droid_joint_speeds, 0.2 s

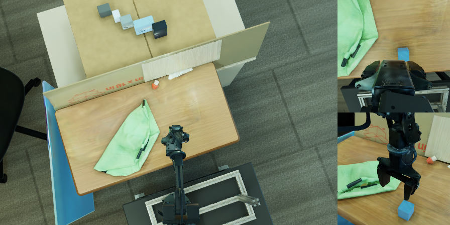R joints -16 -9 35 2 63 -12, 225 -66 85, -2 3 -100, -9 -100 -3, 52. Camera 122 -1 1493, 14 -5 -99, -31 -95 1

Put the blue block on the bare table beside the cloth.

[-0.13, 0.07, 0.06, -0.01, -0.15, -0.26, 0.00]
